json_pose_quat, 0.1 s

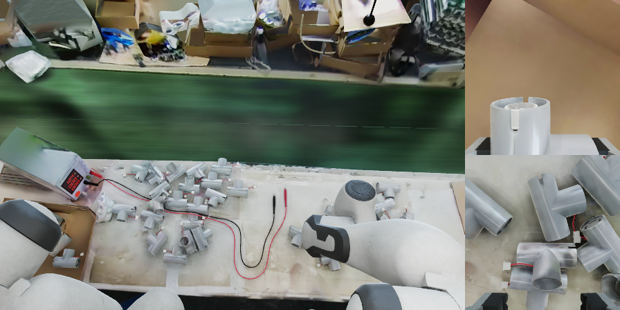R 277 -282 105, -21 -5 -98, 32 -95 -2, 50. L 217 671 84, 0 -1 -100, 87 50 -1, 55. Camera 57 17 1114, 44 2 -90, 3 -100 -1
{"right": {"position": [0.277, -0.282, 0.105], "rotation": [0.009, 0.981, 0.161, -0.107], "gripper": 0.050}, "left": {"position": [0.217, 0.671, 0.084], "rotation": [0.002, 0.500, 0.866, -0.005], "gripper": 0.055}}

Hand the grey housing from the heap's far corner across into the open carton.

{"right": {"position": [0.274, -0.286, 0.103], "rotation": [0.012, 0.981, 0.163, -0.106], "gripper": 0.052}, "left": {"position": [0.216, 0.676, 0.082], "rotation": [-0.003, 0.498, 0.867, -0.001], "gripper": 0.050}}
